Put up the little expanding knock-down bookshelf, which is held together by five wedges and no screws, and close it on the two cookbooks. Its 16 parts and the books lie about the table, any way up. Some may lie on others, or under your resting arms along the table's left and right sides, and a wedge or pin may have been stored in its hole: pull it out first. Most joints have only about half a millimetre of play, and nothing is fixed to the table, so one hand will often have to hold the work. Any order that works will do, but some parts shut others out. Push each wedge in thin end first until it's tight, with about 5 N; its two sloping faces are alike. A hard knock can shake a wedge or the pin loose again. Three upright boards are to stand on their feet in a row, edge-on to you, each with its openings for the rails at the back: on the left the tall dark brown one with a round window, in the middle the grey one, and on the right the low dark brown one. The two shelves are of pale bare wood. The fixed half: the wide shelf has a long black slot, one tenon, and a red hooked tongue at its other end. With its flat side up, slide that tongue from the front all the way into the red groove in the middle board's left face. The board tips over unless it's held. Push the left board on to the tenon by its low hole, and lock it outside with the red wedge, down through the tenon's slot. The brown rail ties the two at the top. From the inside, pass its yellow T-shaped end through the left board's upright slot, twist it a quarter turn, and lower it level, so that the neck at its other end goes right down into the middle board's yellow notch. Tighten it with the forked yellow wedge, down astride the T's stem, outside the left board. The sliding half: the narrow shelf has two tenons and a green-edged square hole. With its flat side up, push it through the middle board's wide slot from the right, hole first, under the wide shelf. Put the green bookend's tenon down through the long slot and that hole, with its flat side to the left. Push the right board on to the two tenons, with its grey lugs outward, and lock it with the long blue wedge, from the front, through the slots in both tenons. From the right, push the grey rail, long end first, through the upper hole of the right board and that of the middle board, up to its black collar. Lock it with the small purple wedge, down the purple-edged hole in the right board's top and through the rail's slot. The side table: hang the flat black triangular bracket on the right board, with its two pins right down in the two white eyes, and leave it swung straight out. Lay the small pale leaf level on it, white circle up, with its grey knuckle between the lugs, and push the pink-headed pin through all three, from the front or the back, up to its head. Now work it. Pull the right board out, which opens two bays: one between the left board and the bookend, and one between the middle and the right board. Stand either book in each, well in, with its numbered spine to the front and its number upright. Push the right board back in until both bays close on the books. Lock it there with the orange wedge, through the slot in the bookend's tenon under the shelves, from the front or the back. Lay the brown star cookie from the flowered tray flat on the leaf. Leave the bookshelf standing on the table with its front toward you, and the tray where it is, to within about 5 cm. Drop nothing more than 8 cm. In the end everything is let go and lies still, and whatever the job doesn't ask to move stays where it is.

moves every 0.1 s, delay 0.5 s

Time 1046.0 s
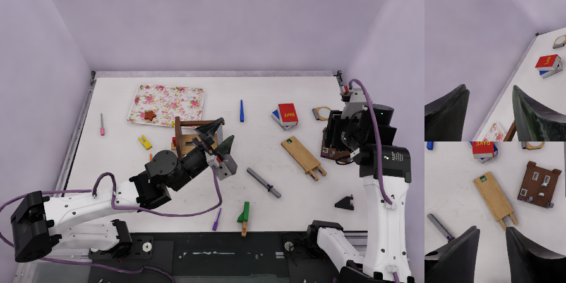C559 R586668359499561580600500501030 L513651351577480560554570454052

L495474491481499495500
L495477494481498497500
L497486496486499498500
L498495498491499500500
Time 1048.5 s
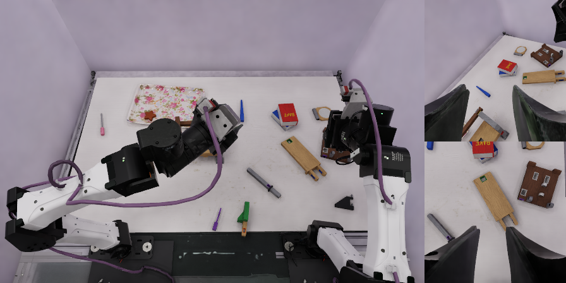C559 R586668359499561580600500501030 L515626345573500568565529430052

L494532535483490507500
L493532534484491506500
L492531533484492505500
L491530536484491504500
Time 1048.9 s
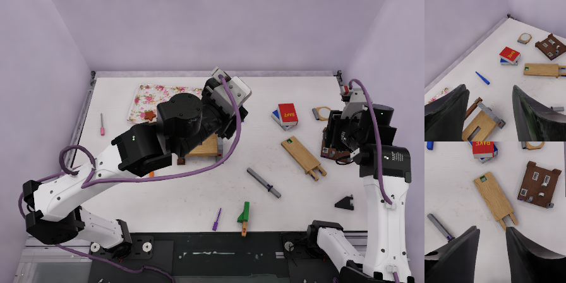C559 R586668359499561580600500501030 L516627355566513574571523433052

L488533538483490503500
L486536536483490503500
L484538535483490502500
L488528524487494501500
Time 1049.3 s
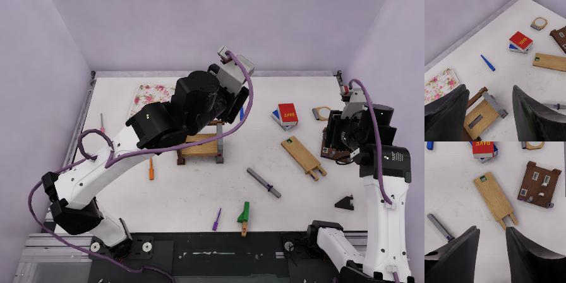C559 R586668359499561580600500501030 L514633367555526579578517440052

L486527522487493500500
L484528522487493500500
L479530528486490499500
L474536531484488499500
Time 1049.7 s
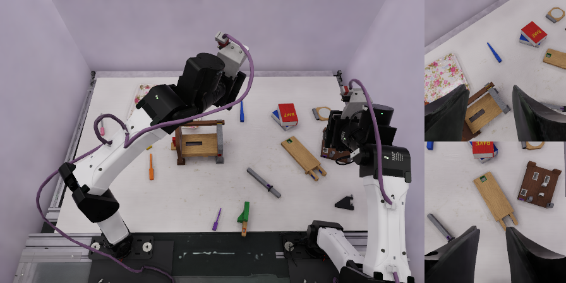C559 R586668359499561580600500501030 L511640380545538581584511448052

L473540529483488499500
L474538525483489499500
L472537521484489498500
L471536520484488497500
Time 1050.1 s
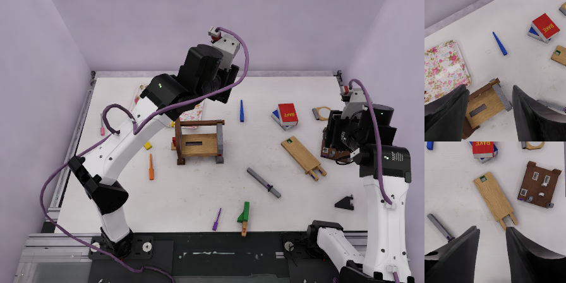C559 R586668359499561580600500501030 L506646388538546580589506454052

L471535517484488497500
L470537515483487497500
L468539514483487497500
L470536510484488497500
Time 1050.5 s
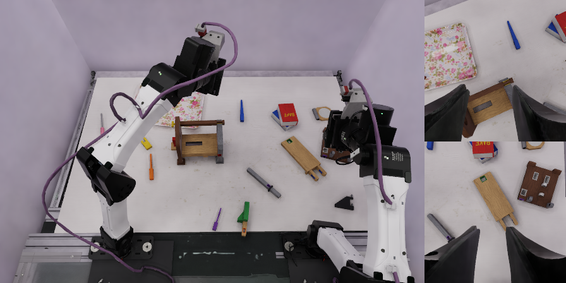C559 R586668359499561580600500501030 L498656398528556578594499467052

L468535508484487497500
L467538506483486496500
L471536504484488497500
L468538502484487496500
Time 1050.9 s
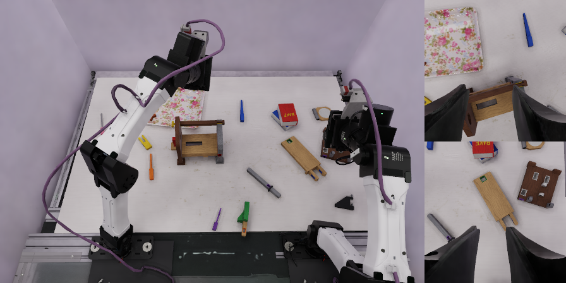C559 R586668359499561580600500501030 L489664404520564574598493480052

L466540499483486496500
L470538497484487497500
L467543494482486497500
L467547491481485497500
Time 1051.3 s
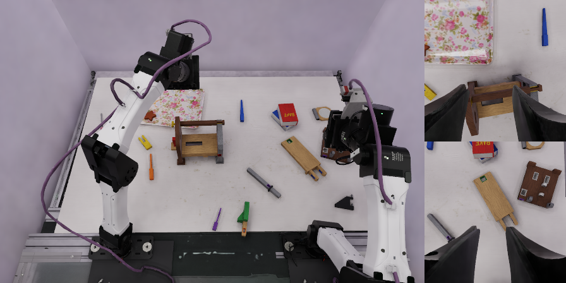C559 R586668359499561580600500501030 L479672409512573568599487497052

L471545489482487498500
L468546487481486498500
L468545485481485498500
L472542484482487498500
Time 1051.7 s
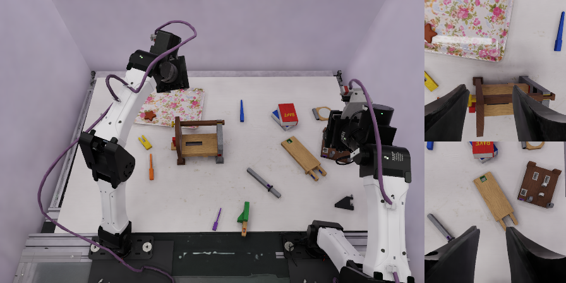C559 R586668359499561580600500501030 L471677410507577563598483510052

L469546481481486498500
L469548479481485498500
L472545478482486498500
L471544475483486498500
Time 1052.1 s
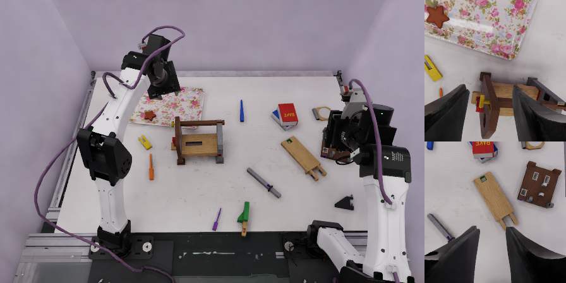C559 R586668359499561580600500501030 L462685410501583555595482525052

L472543474484486498500
L473543472484487499500
L475540471487488499500
L479535472489490500500
